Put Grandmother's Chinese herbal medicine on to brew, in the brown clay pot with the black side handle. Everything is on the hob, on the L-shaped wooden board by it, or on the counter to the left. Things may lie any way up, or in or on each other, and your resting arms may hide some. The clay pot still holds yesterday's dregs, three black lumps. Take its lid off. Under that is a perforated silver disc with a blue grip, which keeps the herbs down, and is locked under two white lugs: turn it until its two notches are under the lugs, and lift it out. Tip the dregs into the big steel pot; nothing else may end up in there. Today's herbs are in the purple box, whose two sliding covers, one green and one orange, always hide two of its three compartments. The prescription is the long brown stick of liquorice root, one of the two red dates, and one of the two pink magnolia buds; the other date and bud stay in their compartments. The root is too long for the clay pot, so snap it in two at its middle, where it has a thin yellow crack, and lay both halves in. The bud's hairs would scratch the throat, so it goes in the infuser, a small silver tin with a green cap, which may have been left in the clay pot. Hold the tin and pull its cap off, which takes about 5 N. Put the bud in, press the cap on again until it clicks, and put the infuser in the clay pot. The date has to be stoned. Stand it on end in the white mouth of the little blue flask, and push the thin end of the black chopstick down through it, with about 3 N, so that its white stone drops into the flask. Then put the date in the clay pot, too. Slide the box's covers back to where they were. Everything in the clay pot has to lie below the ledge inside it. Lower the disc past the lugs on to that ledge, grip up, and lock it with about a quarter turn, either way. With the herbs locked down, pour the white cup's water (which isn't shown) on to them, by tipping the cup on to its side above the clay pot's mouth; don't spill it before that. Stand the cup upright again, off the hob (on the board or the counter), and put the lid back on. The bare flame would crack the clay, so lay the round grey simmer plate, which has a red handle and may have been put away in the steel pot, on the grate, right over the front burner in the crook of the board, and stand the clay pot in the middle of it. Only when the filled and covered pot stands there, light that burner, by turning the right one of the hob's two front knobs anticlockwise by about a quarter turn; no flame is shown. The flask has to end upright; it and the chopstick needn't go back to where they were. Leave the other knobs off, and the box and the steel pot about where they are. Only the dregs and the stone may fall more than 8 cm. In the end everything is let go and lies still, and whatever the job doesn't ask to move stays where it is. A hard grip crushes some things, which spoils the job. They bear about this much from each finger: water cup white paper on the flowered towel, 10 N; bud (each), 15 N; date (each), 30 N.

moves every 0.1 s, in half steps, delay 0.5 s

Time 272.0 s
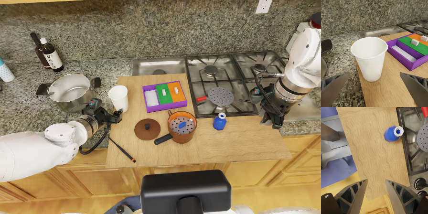C550 R578628347498599516521485597031e581535259 L444650383527545585595501469084e396565267

hold
hold
hold
hold
L507510520
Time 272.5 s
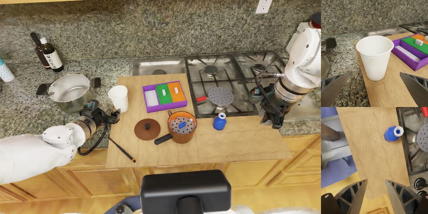C550 R578628347498599516521485597031e581535259 L442651384527544586596500470084e395567267

L515518543
L519522549
L517522547
L515522543
L514520539
L509514525
L509512521
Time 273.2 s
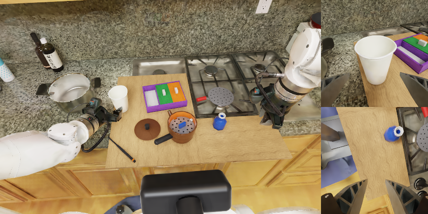C550 R578628347498599516521485597031e581535259 L443653389526544586596500471084e395570272

L509512521
L509510519
L507508516
L507506512
L507506510
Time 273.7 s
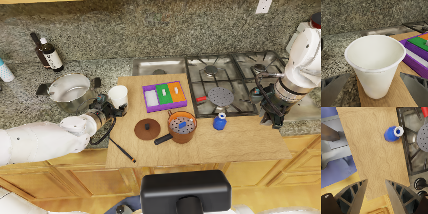C550 R578628347498599516521485597031e581535259 L446658398526544586596500471084e398572283

L507506512
L505506512
L505506510
L504504506
L504502502
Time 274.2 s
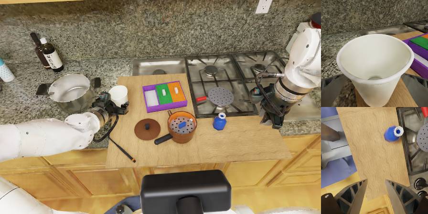C550 R578628347498599516521485597031e581535259 L447660402526544586596500471084e400573288

L504500500500500500495
L504500500500500500495
L504500500500500498495
L502500500500500498495
L502500500500500500495
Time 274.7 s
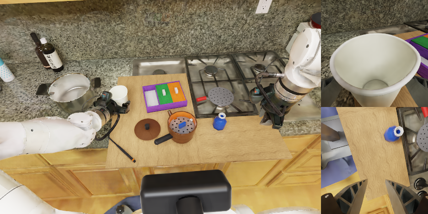C550 R578628347498599516521485597031e581535259 L447661404526544586596500471084e401574290

L500500500500500500495
hold
hold
hold
hold
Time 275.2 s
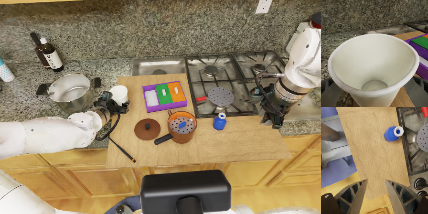C550 R578628347498599516521485597031e581535259 L448661404526544586596500471075e401574291

hold
L500500500500500500495
L500500500500500500495
L500500500500500500495
hold
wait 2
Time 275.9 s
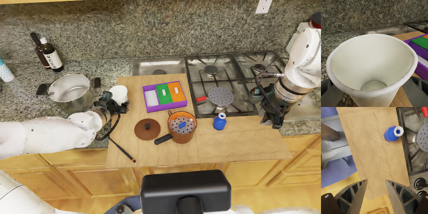C550 R578628347498599516521485597031e581535259 L448661404526544586596500471072e401574291

L500500500500500500508
hold
hold
hold
L504472498
L510444495500504500500
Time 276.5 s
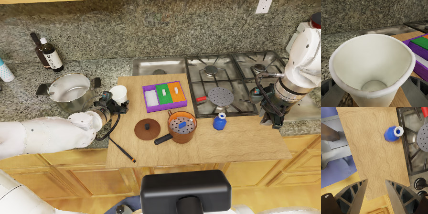C550 R578628347498599516521485597031e581535259 L448661404526544586596500471070e401574290

L535436488504516500500
L553450481504524500500
L545470481500520500500
L545468481500520500500
L554466475502526500500
L549468479502524498500e495498486
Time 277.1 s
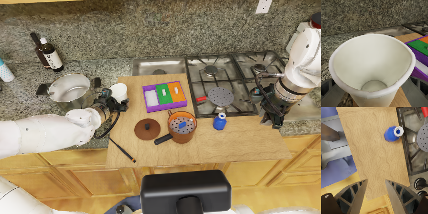C550 R578628347498599516521485597031e581535259 L450655403529544585595500468070e401571287

L547470481502522500500
L557464477502526500500
L551464481502522500500
L551468481504522500500
L560470475504526500500
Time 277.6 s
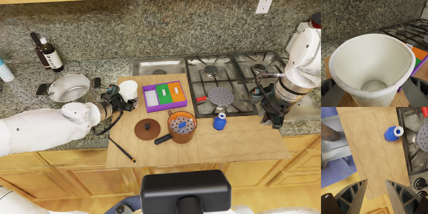C550 R578628347498599516521485597031e581535259 L463648397546545577586500449070e400568283

L553474479502522500500
L553476481502524500500
L562478476502528500500
L553484479502522500500
L553488477502522500500
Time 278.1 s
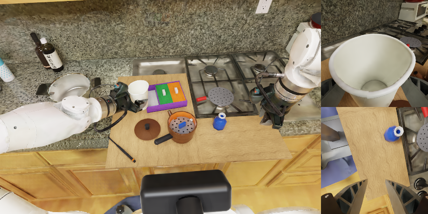C550 R578628347498599516521485597031e581535259 L478641390563544564571500430070e401566283

L562490472500526500500
L556492475500524500500
L557492477502524500500e513506525
L558492475502524500500e514508527
L556492475502522498500
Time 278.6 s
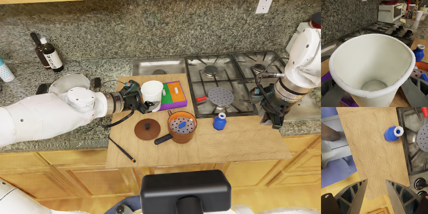C550 R578628347498599516521485597031e581535259 L490638384574544551557500418070e404565286

L533494488502512500500
L527496490500510500500
L529494488500512500500
L529494488500512498500
L525494491502510498500
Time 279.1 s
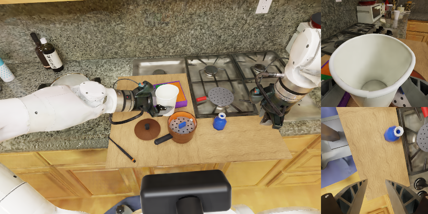C550 R578628347498599516521485597031e581535259 L504637377583544534538500408070e408565292

L520496493502508500500
L518494493502506500500
L516494493500506500500
L516496493500506500500
L516496495500506500500
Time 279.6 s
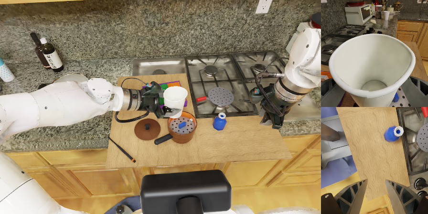C550 R578628347498599516521485597031e581535259 L511636374586544526529500404070e411565296

L512496495
L506494498
L504496500
L504496500
L502496498
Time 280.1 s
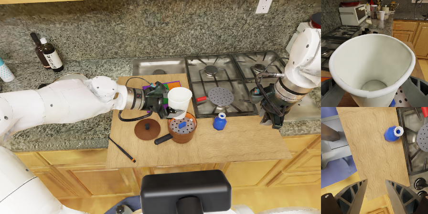C550 R578628347498599516521485597031e581535259 L515636372587544521524500403070e413565298

L502496498
L502496500
L502496500
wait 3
L500496508516502503500
L497494514532502506500
L495498514536500508500
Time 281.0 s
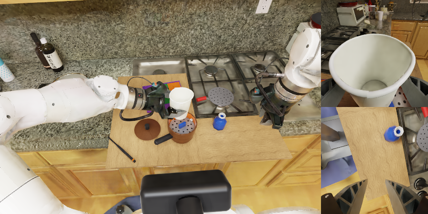C550 R578628347498599516521485597031e581535259 L516636372587544521523500403070e413565298

L493500512533498510500
L495498512533498510500
L495498510536500508500
L496504508536500508500
L494506508533500510500
L496506504533500510500
L498506504536500508500
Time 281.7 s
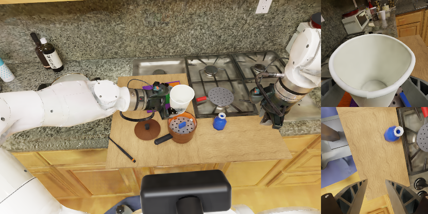C550 R578628347498599516521485597031e581535259 L515634376585542533522528407070e413563296

L498510502534500508500
L498512502533500510500
L496516498533500510500
L498516496534500508500e497518514
L498518496532500508500
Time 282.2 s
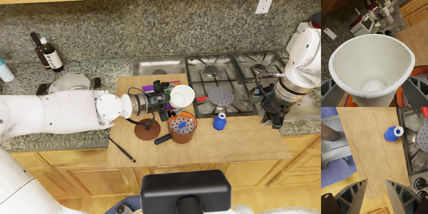C550 R578628347498599516521485597031e581535259 L515633379582535546519560422070e414561295

L498516496532500508500
L498518494534500508500
L501520490534500508500
L501518488533500510500
L501516488533500510500
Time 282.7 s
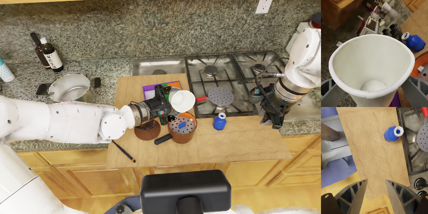C550 R578628347498599516521485597031e581535259 L515634379580524556513583446070e415563298

L501512486534500508500
L501510484534500508500
L503502484534500508500
L503498484534500508500
L503494484534502508500
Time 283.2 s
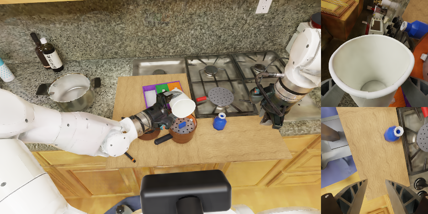C550 R578628347498599516521485597031e581535259 L515636378578510562506597476070e417568303

L503492484533502510500
L501496490520500505500
L498504496
L498504498
hold
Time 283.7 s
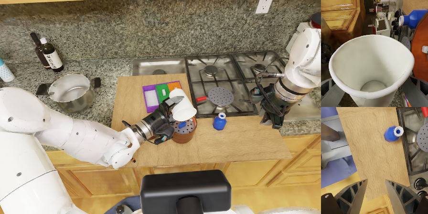C550 R578628347498599516521485597031e581535259 L516635375578495563499600509070e420573309

hold
hold
hold
hold
hold
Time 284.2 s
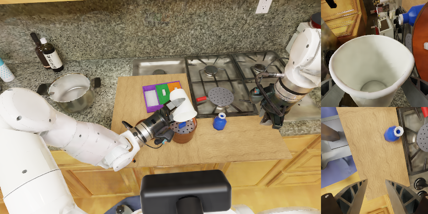C550 R578628347498599516521485597031e581535259 L516634373578491562496598520070e421575310

hold
L479504509484498495500
L461506518471496490500
L450502525467494488500
L453500523467494488500
L453500523467494488500
L453500523467494488500
L450500525467494488500
L450500525467496488500
L450500525467494488500
L448498525467494488500
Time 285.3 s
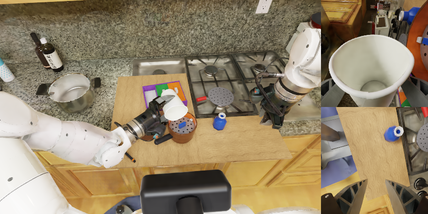C550 R578628347498599516521485597031e581535259 L506636377576501565505600493070e415571304

L453500523467494486500
L450502527467494488500
L453508523467496488500
L452510525469494488500
L455516523467494488500
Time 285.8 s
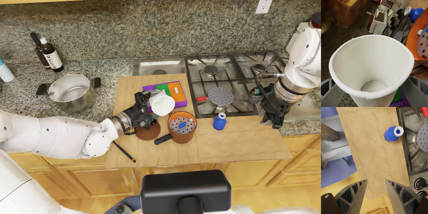C550 R578628347498599516521485597031e581535259 L495638382574514566517590461070e409567295

L457516521467496488500
L457516521467496488500
L457518521467496488500
L459520522467496488500
L459518524467494486500
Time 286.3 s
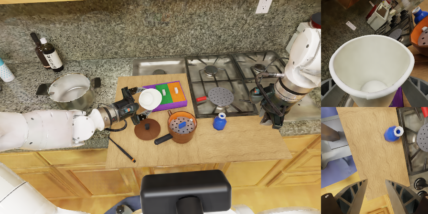C550 R578628347498599516521485597031e581535259 L483641387574526562530570435070e408565291

L461516524467494486500
L461514522467496486500
L461512522467496486500
L461514524469496486500
L477506517483498491500
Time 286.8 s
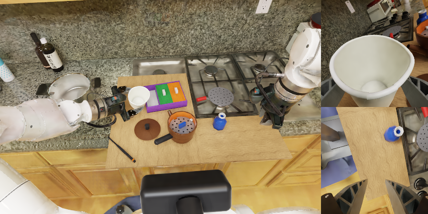C550 R578628347498599516521485597031e581535259 L471648392575538554540538417070e407568293

L485510513490498495500
L491516510490498493500
L490520507490498495500
L496512506492500498500
L502506506
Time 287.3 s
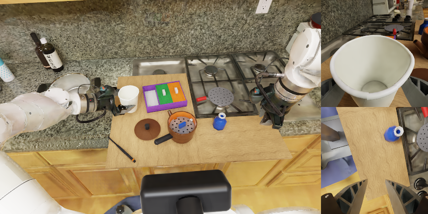C550 R578628347498599516521485597031e581535259 L462653396578544545546510412070e406574297

L504508504
L504510500
L504508502
L504508502
L504506502
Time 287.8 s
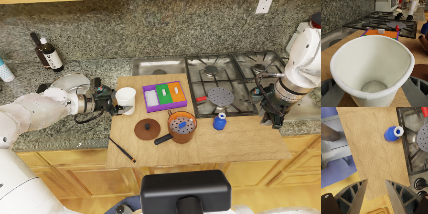C550 R578628347498599516521485597031e581535259 L459658397578546543547501412070e407579300

L504504502
L502504500
L502500500502500498516
L502500500500500498516
L502500500500502500509
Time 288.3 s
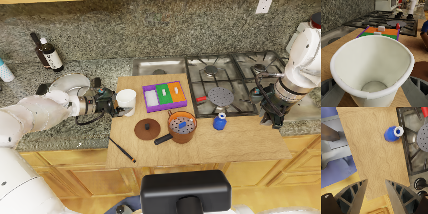C550 R578628347498599516521485597031e581535259 L459660397578545542547501412070e407581302

L504496500
L504496500
hold
hold
hold
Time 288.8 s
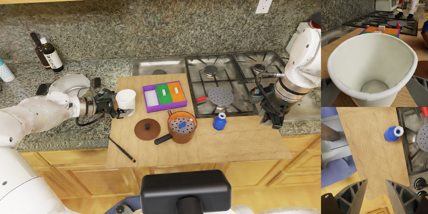C550 R578628347498599516521485597031e581535259 L459661398578545543547501412084e407581302

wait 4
L477488487
L451474475
L457482481
L459482480
L452476471
L459482482
L475464488496500506500
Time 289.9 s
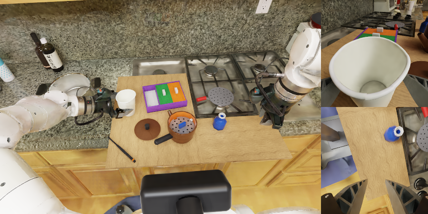C550 R578628347498599516521485597031e581535259 L457659396579545542546502411084e406581300

L479440487491502514500
L507434480493504520495
L540452464491508523495
L557476455489508521495
L557492457491506519495
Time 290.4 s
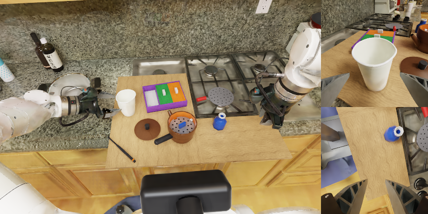C550 R578628347498599516521485597031e581535259 L447653391579546541546501411084e402577293

L557506453491506517495
L557504453491506517495
L555504453491506517495
L555502455493506518495
L553518457491508519495
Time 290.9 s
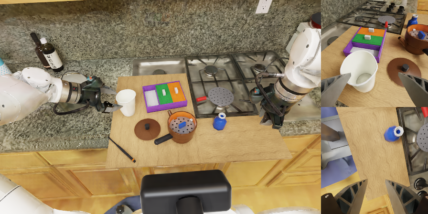C550 R578628347498599516521485597031e581535259 L454641384571562533541502409078e406563287

L548530463491508519495
L534528474493504516495
L517530487495504512495
L504534496498504508495
L500538498496502508495
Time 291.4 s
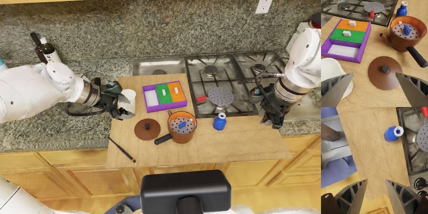C550 R578628347498599516521485597031e581535259 L467643372561575525536501407069e413553283

L500530498496500508495
L500524500498500506495
L500520500498500504495
L498520498498502504495
L498518500498502504495
